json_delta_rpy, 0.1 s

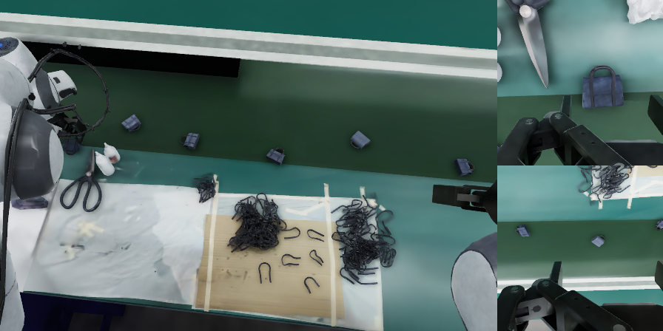R 344 -353 392, 45 2 -89, 0 100 2, 88. L 579 520 41, -2 1 -100, 3 100 1, 76. Camera 63 -36 966, 46 5 -89, 10 -99 0

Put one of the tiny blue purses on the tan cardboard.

{"left": {"position": {"x": 0.3, "y": -0.1, "z": -4.5}, "rotation": {"roll": 0.0, "pitch": 0.0, "yaw": 0.4}}}
